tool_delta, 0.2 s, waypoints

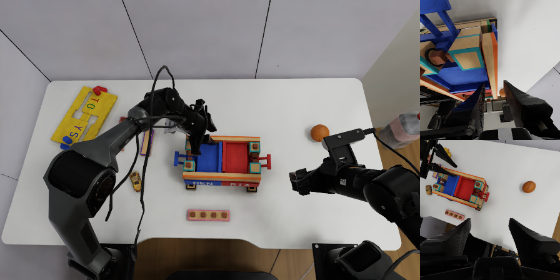R 211 615 181, -25 89 39, 95 15 26, 82. L -23 730 331, 49 87 -1, 6 -2 100, 39. Camera 854, -3 92 40, 100 4 0

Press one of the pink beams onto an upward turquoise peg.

R500500500500500500499 L505517456491501512517
